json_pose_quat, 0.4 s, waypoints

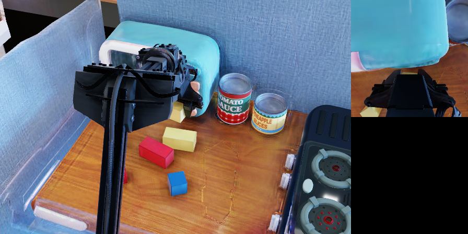R 451 96 60, 32 -2 -95, -4 -100 0, 29. Camera -166 -163 672, 66 29 -69, 40 -92 0
{"arm": {"position": [0.451, 0.096, 0.060], "rotation": [0.005, 0.987, -0.020, 0.160], "gripper": 0.029}}

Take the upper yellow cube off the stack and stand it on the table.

{"arm": {"position": [0.414, 0.024, 0.073], "rotation": [0.020, 0.979, -0.114, 0.168], "gripper": 0.000}}
